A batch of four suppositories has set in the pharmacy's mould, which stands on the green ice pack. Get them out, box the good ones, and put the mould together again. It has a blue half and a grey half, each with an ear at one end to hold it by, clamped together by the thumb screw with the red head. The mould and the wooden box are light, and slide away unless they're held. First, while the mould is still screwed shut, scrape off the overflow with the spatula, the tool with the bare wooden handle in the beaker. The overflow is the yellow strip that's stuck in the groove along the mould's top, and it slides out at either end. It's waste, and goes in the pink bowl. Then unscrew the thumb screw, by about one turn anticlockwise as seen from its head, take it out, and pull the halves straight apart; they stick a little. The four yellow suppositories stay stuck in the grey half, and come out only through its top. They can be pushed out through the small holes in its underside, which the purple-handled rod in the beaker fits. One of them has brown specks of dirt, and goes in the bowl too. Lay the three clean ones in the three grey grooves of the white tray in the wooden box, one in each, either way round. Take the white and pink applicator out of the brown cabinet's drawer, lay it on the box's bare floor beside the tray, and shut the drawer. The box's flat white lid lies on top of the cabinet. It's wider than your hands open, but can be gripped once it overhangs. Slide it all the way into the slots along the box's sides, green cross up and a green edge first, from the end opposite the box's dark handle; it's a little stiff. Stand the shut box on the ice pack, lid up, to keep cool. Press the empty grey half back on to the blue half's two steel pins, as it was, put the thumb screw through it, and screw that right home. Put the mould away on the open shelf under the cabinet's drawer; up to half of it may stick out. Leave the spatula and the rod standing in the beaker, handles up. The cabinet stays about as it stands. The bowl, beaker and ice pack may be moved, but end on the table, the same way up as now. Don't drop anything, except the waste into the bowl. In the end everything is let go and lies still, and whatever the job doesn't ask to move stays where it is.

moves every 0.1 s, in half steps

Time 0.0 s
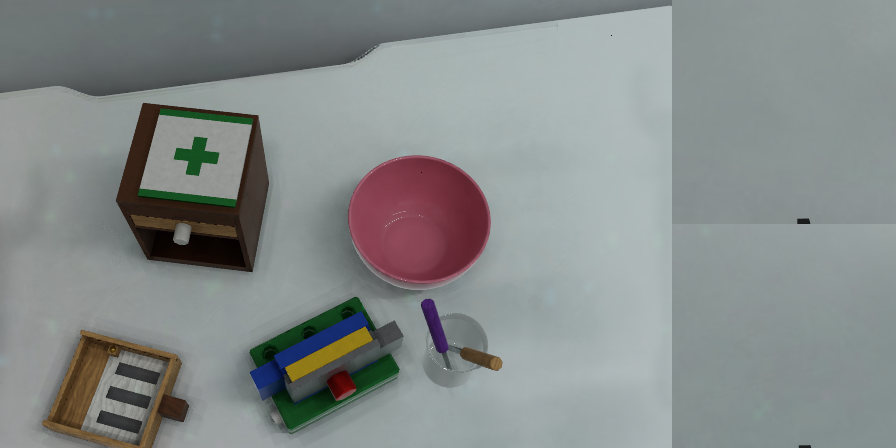C564 R589620366504456590597524508062e578617255 L412637343498480598598481498062e432617227

R491514476479500491500 L534522479484512510500
R485530453456502483500 L567542456470522522500
R482540429443502477500e512504287 L574556438463526529495
R482540418435502474500e515480306 L572556438464528527495
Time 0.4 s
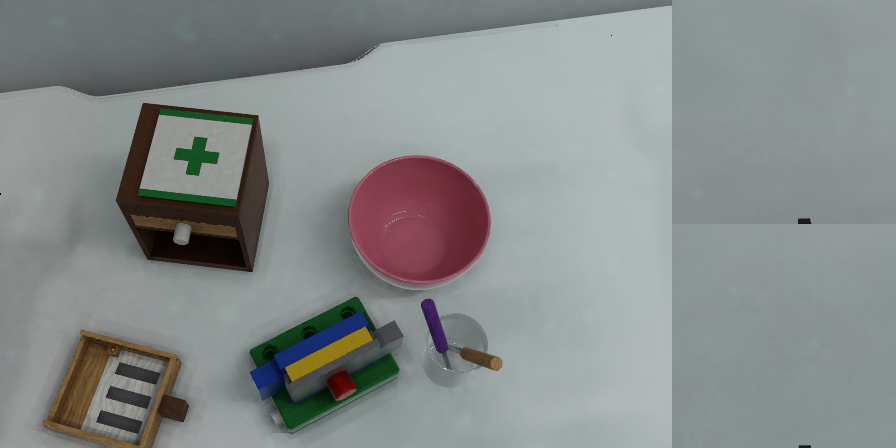C564 R587625360500477597599516503062e581619233 L427645335516500599598492484060e428616212

R479540412433500472493e523462334 L572554438468530527492
R479542412435496472493e534452372 L572556438467532529495
R478542420441494475492 L574554440468534527493
R478538430447492478495 L573552442470534528495
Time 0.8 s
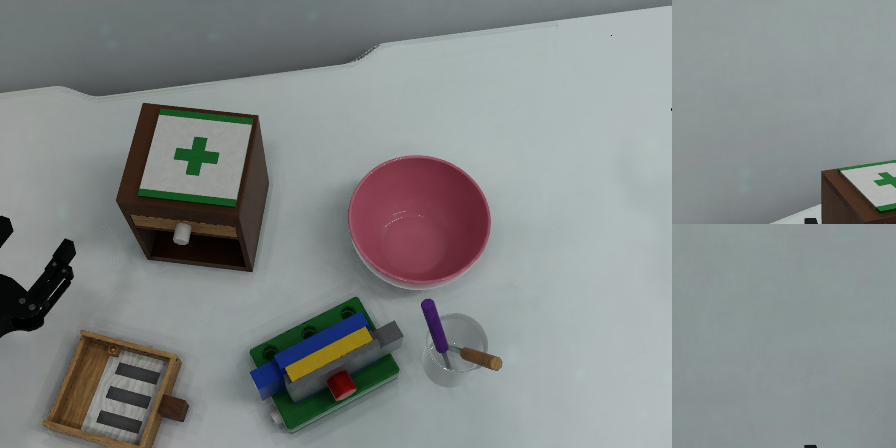C564 R582634345497520598600500503054e588610211 L443656323536527589592503461052e416608203

R466540430452482481493 L573552442472536526492
R456546427458474482495 L575548445474540526494
R442552427466462487493 L575548445476542525494
R432550429468456495495 L575546447476542525500
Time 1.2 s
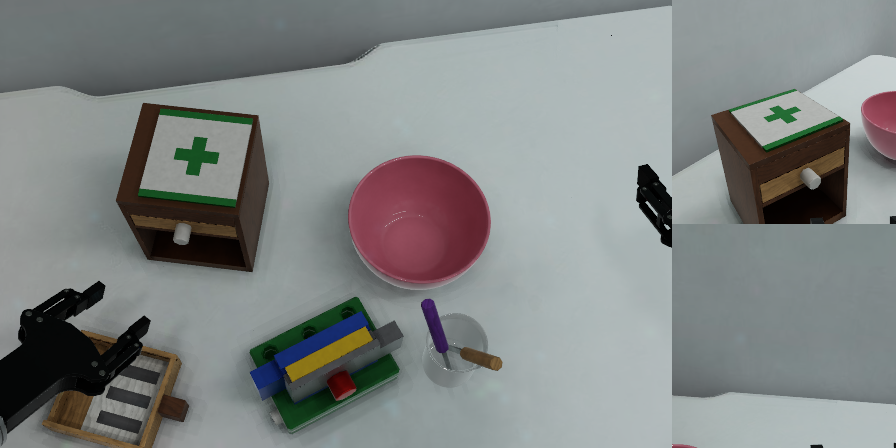C564 R572643330481548586597493525045e606597211 L460667311552551569577506437044e402596213

R442542443464460501493 L577546447476542523500e448432618
R450530458461464504495 L576542451479546521500
R464522470456472497493 L574544453477544517500
R477520476453480491495 L576542455479546517500
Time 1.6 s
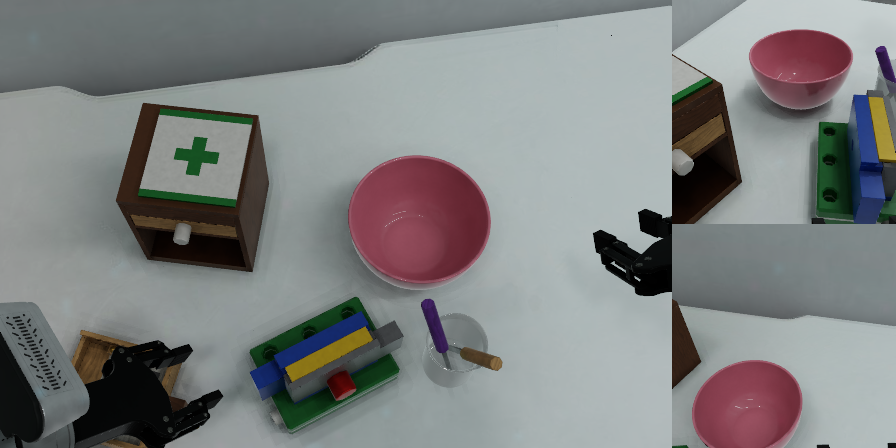C564 R563650321464570561589507545037e624577231 L475677298562568540554501416043e396585236

R475512480454486483500 L546524477488528510500
R479512481455494477500 L518502499500510502500
R471514477462498468500
R467518475468500461500
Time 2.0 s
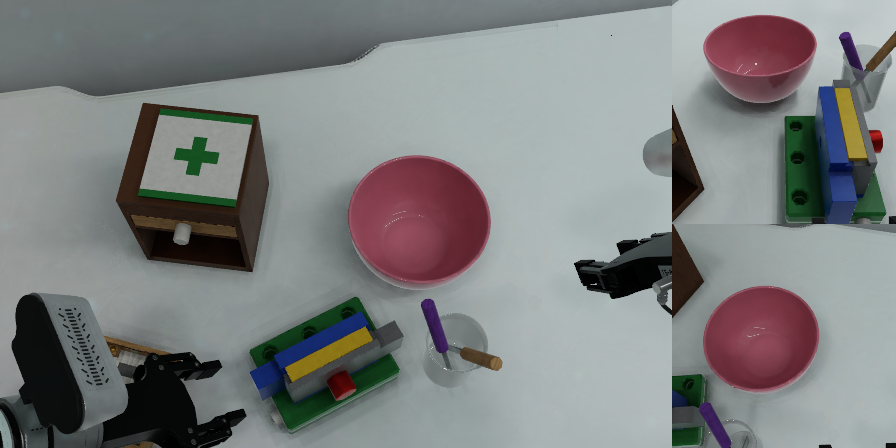C564 R559655316479591535590505543036e622570260 L479679297563570533547500412043e399582245

R438528458477492466500
R421540446482484471500
R413548430486476486500
R413548432490472497500
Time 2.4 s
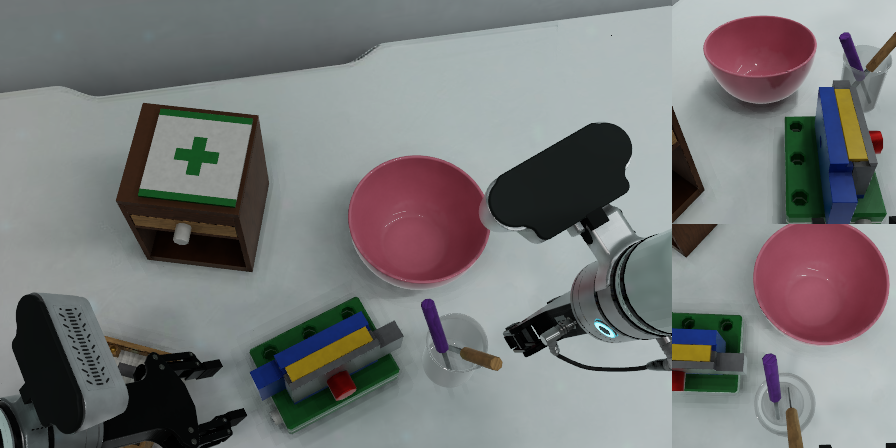C564 R545663305491597522585496552036e606580281 L479679297563570533547500412043e399582245

R452532456494484501500
R482510485
Re497494506
hold
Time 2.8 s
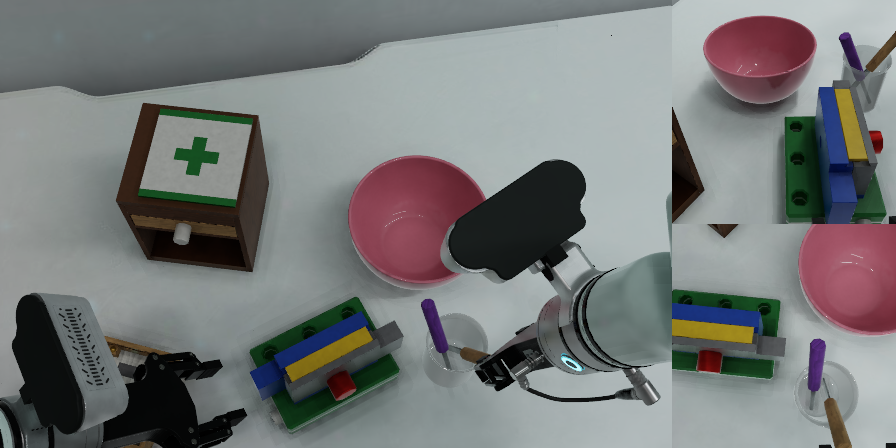C564 R540666301489597520583498556036e602584283 L479679297563570533547500412043e399583245

hold
hold
hold
R493536505500506500500 L522524513
R488570510498510502500 L546550527500502502500
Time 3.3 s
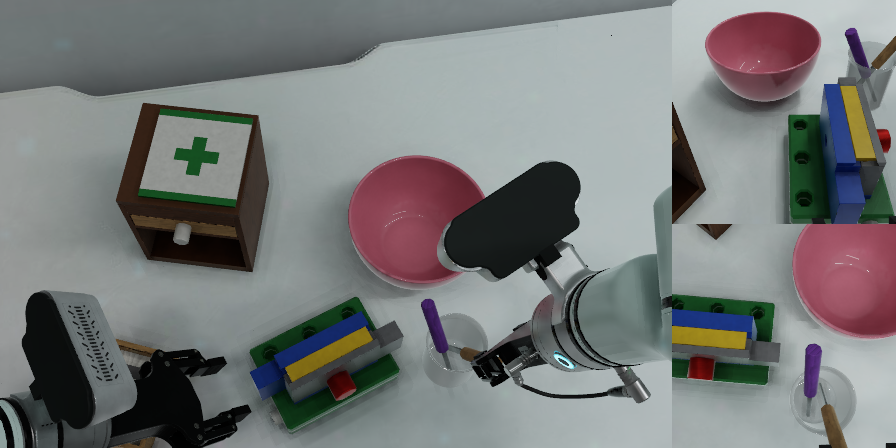C564 R540670302490597520584497554036e601585282 L482683299562571533547500412043e401585246

R487574504495506503500 L555550526
R491560505 L548542519
R496534501500500500464 L525524510500500498460
R496512497500500500464 L514504502500500498460
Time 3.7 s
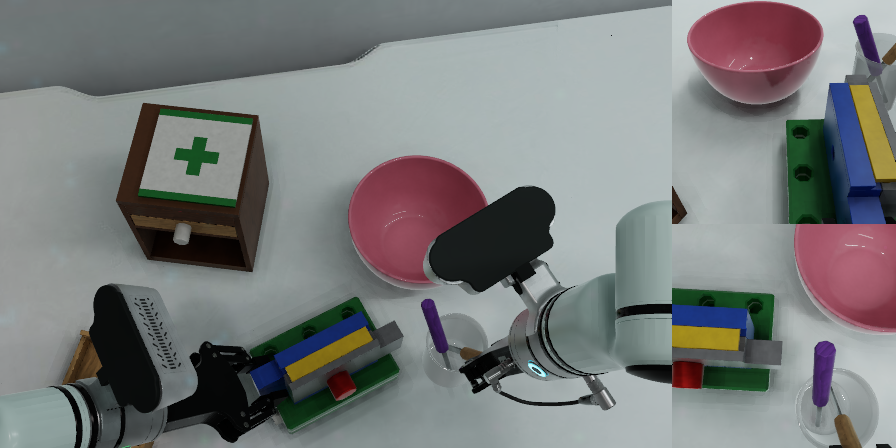C564 R539680304489597520585499553017e599591280 L489689302563570533546500411025e408592250

R496502497500500502478 L500500500500500500470
R498500498500500502490 L498500500500500500482
R500500500500500500490 L498500500500500500482
R500500500500500500490 L500500500500500500482
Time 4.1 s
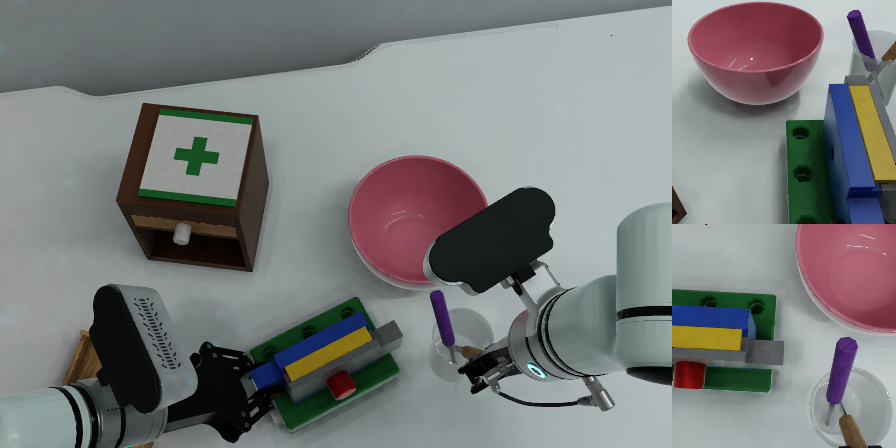C564 R539680303489597520585499553011e600590280 L489689302563570533546500411019e408593250

R509462483
R520426465
R524408461
R526408463
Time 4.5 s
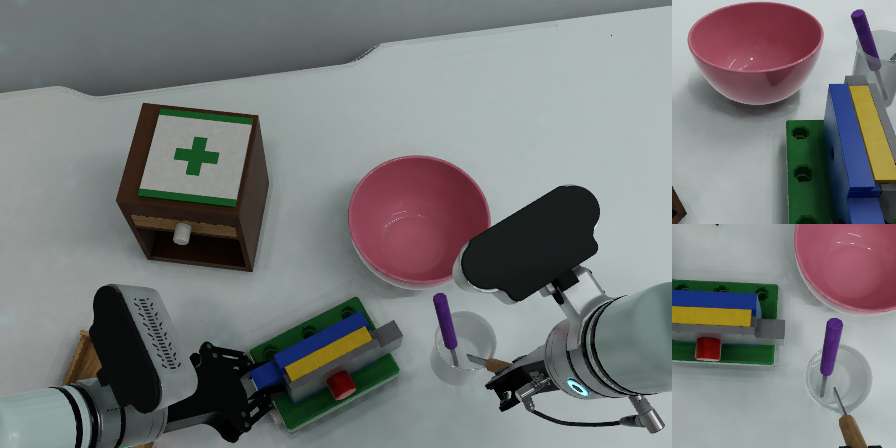C564 R542666296489598519585500552011e604584281 L489689302563570533546500411019e408593250

R501430494504468499490
R477452521507436497490
R457460542510416498490
R452460549515406496490
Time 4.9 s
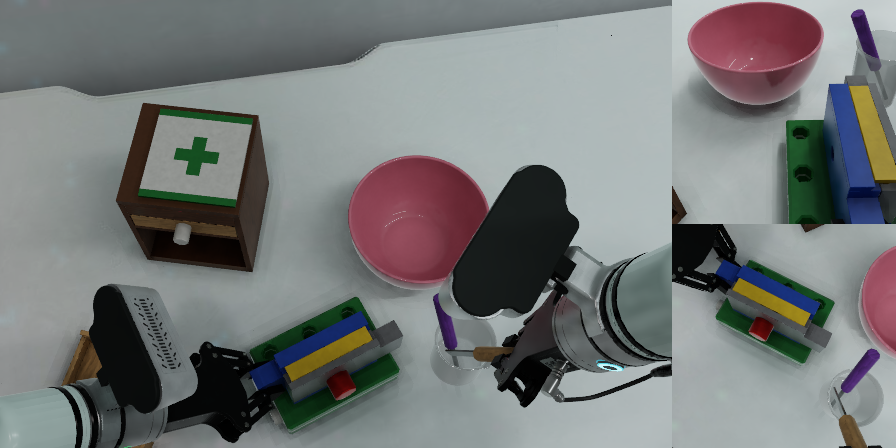C564 R537656299483597516548494588011e605572285 L489689302563570533546500411019e408593250

R449458553516404498490
R450458551518402499490
R450458551522404501490
R448458549522406501490
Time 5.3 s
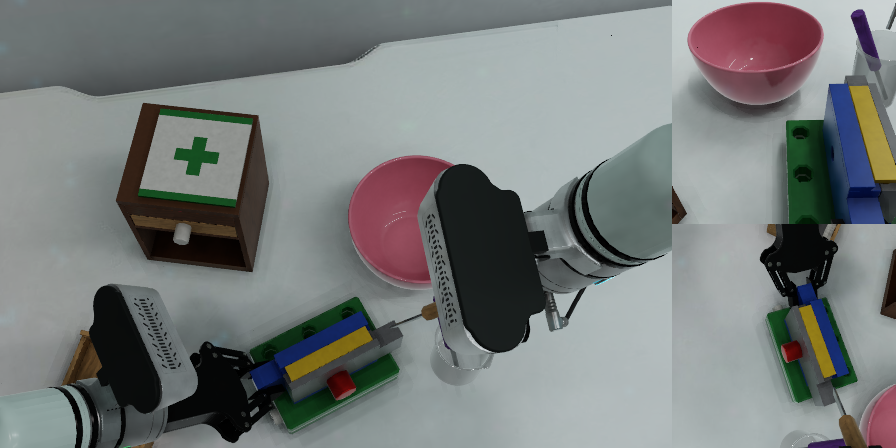C564 R528650307474596513484483597011e602563289 L489689302563570533546500411019e408593250

R448460549524408502490 L492470497
R446458550528406504490 L485440492
R446460548529406506490 L479424517497498504490
R444460546529408506490 L478426539495498509490
